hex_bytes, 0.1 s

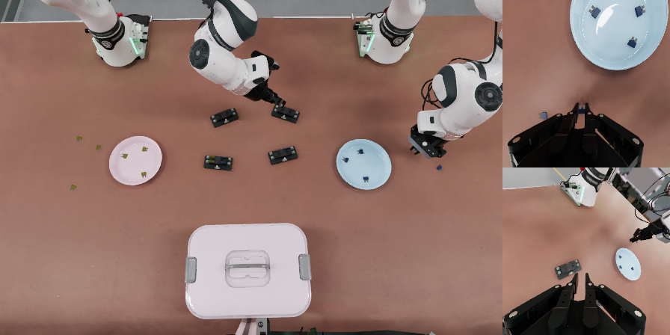R 71 888 554, 60 79 12, 62 -37 -69, 18. L 543 1002 432, -2 100 4, -60 -5 80, 16. Camera 1034, -2 94 35, 100 2 0

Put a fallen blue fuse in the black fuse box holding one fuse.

800800800800800800CBC8638977A97937FB75CFFF
